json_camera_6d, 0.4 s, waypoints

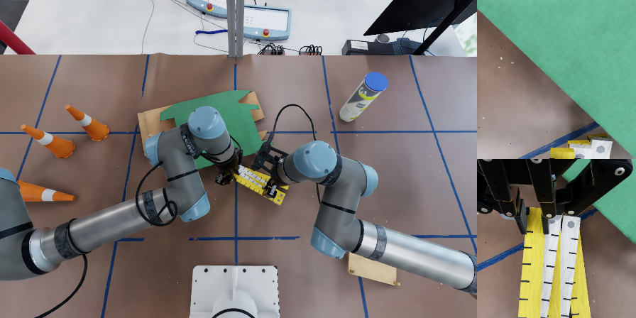R 104 71 753, -20 25 95, 44 -84 31, 68. L -13 57 767, 20 45 87, 48 -82 32, 22. Camera 796, 1 -35 -94
{"right": {"position": [0.104, 0.071, 0.753], "rotation": [-0.874, -0.482, -0.057, 0.444, -0.841, 0.309], "gripper": 0.068}, "left": {"position": [-0.013, 0.057, 0.767], "rotation": [-0.852, -0.358, 0.382, 0.485, -0.816, 0.316], "gripper": 0.022}}

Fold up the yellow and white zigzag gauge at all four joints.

{"right": {"position": [0.083, 0.074, 0.754], "rotation": [-0.835, -0.534, -0.130, 0.478, -0.822, 0.308], "gripper": 0.087}, "left": {"position": [-0.013, 0.057, 0.767], "rotation": [-0.853, -0.357, 0.381, 0.483, -0.816, 0.316], "gripper": 0.000}}
